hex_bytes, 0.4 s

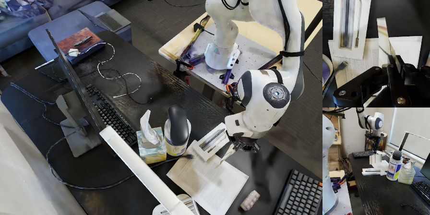R 291 775 297, 0 100 -3, 75 -2 -66, 7. Camera 951, 0 85 53, 100 0 0

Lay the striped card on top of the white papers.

64CA6484B8047F8816FFF
